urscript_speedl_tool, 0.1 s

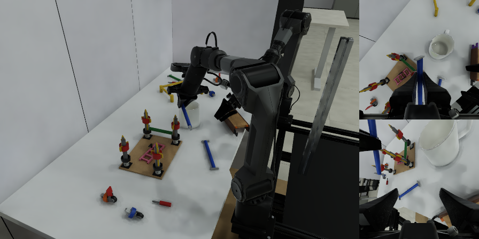R 154 555 872, -69 67 -28, 27 60 76, 99. L 9 478 838, -28 91 30, 92 17 35, 12. Camera 643, 0 55 84, 100 0 0

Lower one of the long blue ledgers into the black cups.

speedl(in_tool([0.003, -0.003, 0.001, 0.01, 0.01, 0.02]), a=5) # right
rq_move(0) # right
speedl(in_tool([-0.073, -0.025, -0.004, 0.17, -0.14, 0.66]), a=5) # left
rq_move(255) # left
